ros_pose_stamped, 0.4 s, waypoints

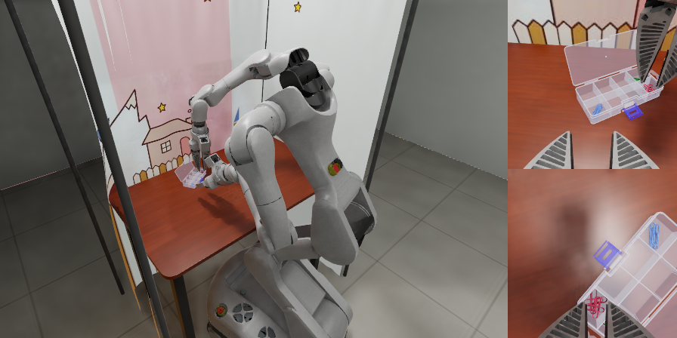R 540 -86 41, 4 4 -100, 50 86 5, 17. L 420 27 68, 78 -10 -62, -12 -99 0, 37. Base. Camera -452 791 923, 50 -66 -56, -80 -60 0
right_pose: {position: {x: 0.5401, y: -0.0857, z: 0.0411}, orientation: {x: 0.260, y: 0.965, z: 0.024, w: 0.013}}
right_gripper: {position: 0.0174}
left_pose: {position: {x: 0.4197, y: 0.0274, z: 0.0678}, orientation: {x: 0.897, y: -0.055, z: 0.438, w: 0.027}}
left_gripper: {position: 0.0373}
base: {forward: 0.0000, left: 0.0000, turn_left: 0.000}

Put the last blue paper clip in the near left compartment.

right_pose: {position: {x: 0.4069, y: -0.1333, z: 0.0402}, orientation: {x: 0.465, y: 0.885, z: 0.005, w: -0.002}}
right_gripper: {position: 0.0192}
left_pose: {position: {x: 0.4196, y: 0.0274, z: 0.0678}, orientation: {x: 0.897, y: -0.055, z: 0.437, w: 0.027}}
left_gripper: {position: 0.0383}
